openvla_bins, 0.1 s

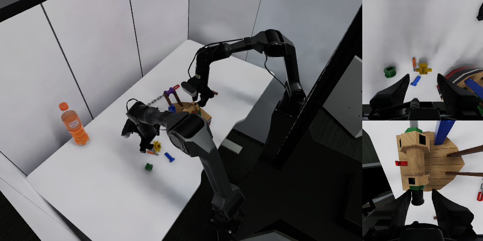R 80 -86 1116, -4 75 66, -64 -52 56, 46. L -115 87 1041, 16 52 84, 27 -84 47, 67. Camera 937, 0 -62 -78

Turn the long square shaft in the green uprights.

128 128 128 128 128 128 119 128 128 128 128 128 128 174
